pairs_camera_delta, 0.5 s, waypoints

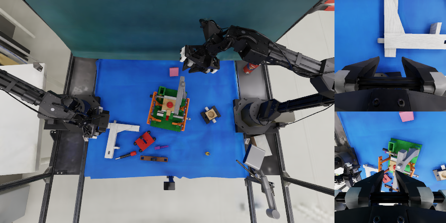R 81 -167 566, -45 17 88, 89 16 43, 25. L -326 68 734, 24 25 94, -9 97 -23, 50. Camera 801, 2 -21 -98

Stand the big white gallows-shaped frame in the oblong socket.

R: position x=+0 y=+0 z=-1 rotation rx=+0.1 ry=-0.2 rz=+0.0 grip=+1 | L: position x=+5 y=+10 z=+42 rotation rx=+0.1 ry=-0.6 rz=+1.0 grip=+1
